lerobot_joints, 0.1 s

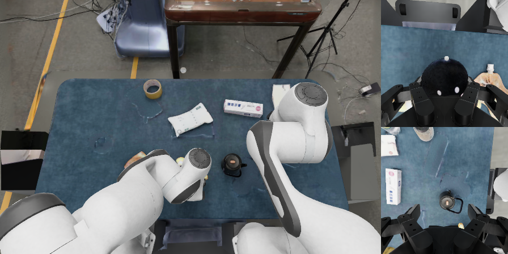R joints 1 -42 0 -154 -1 113 46, 329 -250 322, 1 -1 -100, -100 -1 -1, 85. L joints -32 -12 -18 -167 -6 143 87, 192 40 97, -13 16 -98, -7 98 17, 63. Camera 51 4 1112, 38 2 -93, 3 -100 -1
{"right_j1.pos": 1.1, "right_j2.pos": -41.6, "right_j3.pos": -0.5, "right_j4.pos": -153.8, "right_j5.pos": -1.0, "right_j6.pos": 112.7, "right_j7.pos": 45.6, "right_grip.pos": 100, "left_j1.pos": -32.2, "left_j2.pos": -12.1, "left_j3.pos": -17.5, "left_j4.pos": -167.1, "left_j5.pos": -5.7, "left_j6.pos": 143.4, "left_j7.pos": 86.7, "left_grip.pos": 74}

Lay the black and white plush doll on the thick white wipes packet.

{"right_j1.pos": 1.1, "right_j2.pos": -41.6, "right_j3.pos": -0.5, "right_j4.pos": -153.8, "right_j5.pos": -1.0, "right_j6.pos": 112.7, "right_j7.pos": 45.6, "right_grip.pos": 100, "left_j1.pos": -29.4, "left_j2.pos": -9.5, "left_j3.pos": -16.4, "left_j4.pos": -164.5, "left_j5.pos": -5.2, "left_j6.pos": 144.5, "left_j7.pos": 81.6, "left_grip.pos": 27}
